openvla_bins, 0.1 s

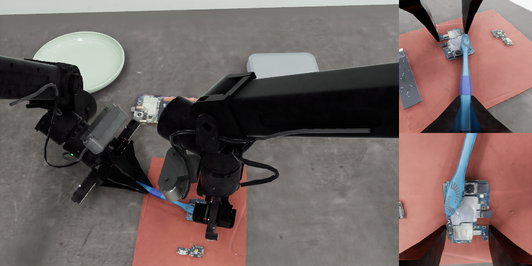R 32 125 668, 0 64 77, 20 -76 62, 42. L -94 90 687, 77 61 16, -46 72 -52, 9. Camera 612, 0 -63 -78

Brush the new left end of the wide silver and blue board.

128 128 128 128 128 128 108 130 121 134 128 128 128 0
